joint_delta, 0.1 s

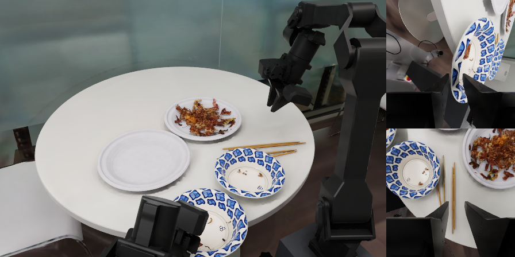R joints -26 108 94 -77 -19 -97, 336 -302 145, 11 31 -94, 95 -32 0, 25. L joints -46 16 9 -37 7 -83, 115 54 38, 41 -59 -70, 40 -58 72, 21. Camera -172 189 558, 72 -36 -59, -45 -90 0

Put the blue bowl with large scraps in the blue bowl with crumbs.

R500500500500500500501 L501529491534501495507
